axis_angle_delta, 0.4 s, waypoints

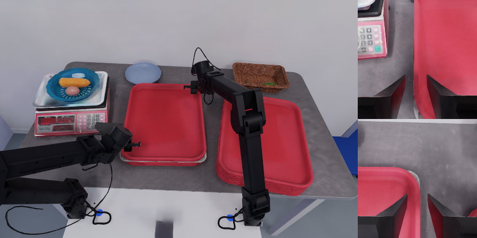R 558 -136 94, 64 2 -77, 3 -100 0, 34. L 247 189 92, 75 2 -66, 3 -100 0, 35. Camera -273 -23 840, 65 -1 -76, 3 -100 4

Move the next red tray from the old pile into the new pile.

right position: 0.1 0.0 -2.4; rotation: 0.91 -0.36 0.19 0.3; gripper: 3.5
left position: 0.0 -0.1 -2.2; gripper: 3.5
